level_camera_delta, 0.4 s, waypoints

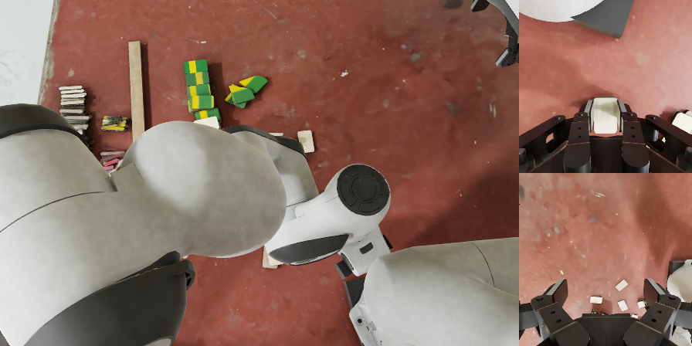R 324 609 401, 1 100 -2, 23 -2 -97, 85. L 129 940 172, -1 100 -1, -86 -1 -52, 26. Camera 966, 0 95 31, 100 0 0

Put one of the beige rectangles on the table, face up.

R500500500500500500500 L505505504501499499474
